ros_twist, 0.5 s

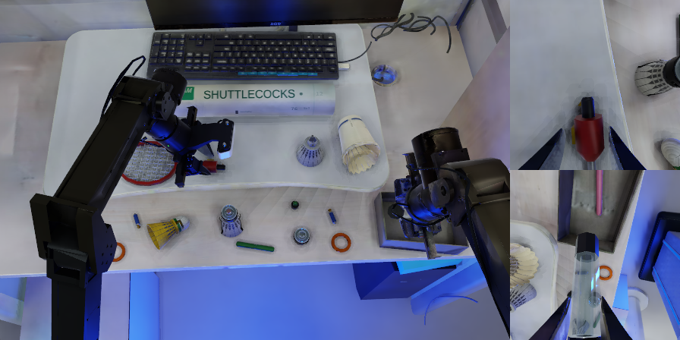R 278 -256 168, 23 5 -97, -97 -8 -23, 26. L 434 86 76, -7 -45 -89, -99 14 1, 40. Camera 14 5 909, 43 -2 -90, -5 -100 -1

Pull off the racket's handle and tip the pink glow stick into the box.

right_twist: {linear: {x: 0.009, y: 0.070, z: 0.052}, angular: {x: -0.65, y: -1.27, z: 0.98}}
right_gripper: {position: 0.000}
left_twist: {linear: {x: -0.009, y: 0.011, z: 0.068}, angular: {x: 0.05, y: -0.01, z: 0.00}}
left_gripper: {position: 0.040}
